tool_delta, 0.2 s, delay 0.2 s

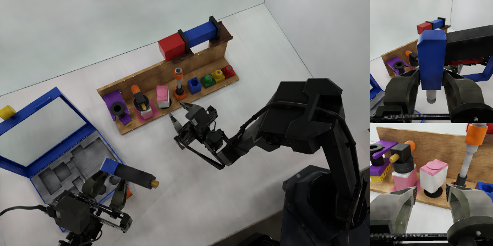R -31 675 297, -64 27 72, 74 -4 67, 43. L -153 522 83, 34 26 91, 94 1 -35, 32. Camera 763, -1 94 35, 100 1 0

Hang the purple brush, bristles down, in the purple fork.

R499528486497495502501 L500500500500500500468
